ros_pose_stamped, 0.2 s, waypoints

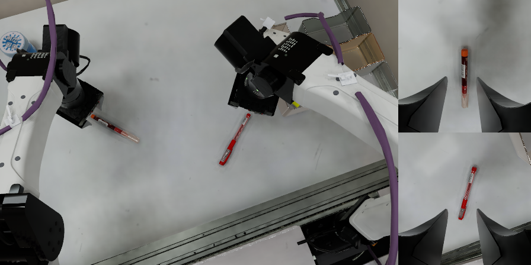R 320 -171 125, 27 -12 -95, -58 -81 -6, 39. L 443 170 56, 17 17 -97, 66 -75 -2, 39. Camera 142 4 753, 24 -9 -97, -34 -94 0
right_pose: {position: {x: 0.3204, y: -0.1713, z: 0.1253}, orientation: {x: 0.940, y: -0.305, z: 0.151, w: 0.016}}
right_gripper: {position: 0.0390}
left_pose: {position: {x: 0.4431, y: 0.1698, z: 0.0564}, orientation: {x: -0.929, y: -0.349, z: -0.110, w: 0.050}}
left_gripper: {position: 0.0385}

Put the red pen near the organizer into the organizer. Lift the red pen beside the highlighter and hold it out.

right_pose: {position: {x: 0.2999, y: -0.1655, z: 0.0919}, orientation: {x: 0.914, y: -0.381, z: 0.123, w: 0.060}}
right_gripper: {position: 0.0398}
left_pose: {position: {x: 0.4432, y: 0.1697, z: 0.0564}, orientation: {x: -0.929, y: -0.349, z: -0.110, w: 0.050}}
left_gripper: {position: 0.0383}
